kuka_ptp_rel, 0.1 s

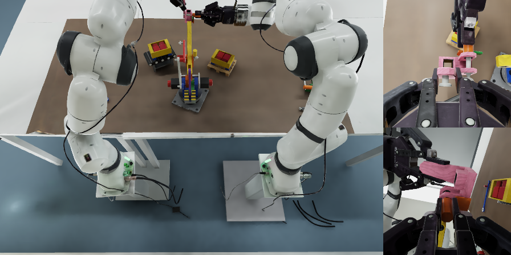R joints 21 18 -7 -107 103 100 -49, 592 -1 298, 1 100 3, 20 3 -98, 17. L joints -65 26 54 -76 -51 97 82, 623 65 320, 1 -48 -88, -100 -2 0, 27. Camera -294 6 982, 42 2 -91, 1 -100 -2

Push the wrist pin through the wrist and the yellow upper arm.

R: PTP_REL {A1 -0.23, A2 0.01, A3 0.05, A4 -0.09, A5 -0.01, A6 -0.24, A7 2.16}
R: GRIP(0.3)
L: GRIP(0.0)
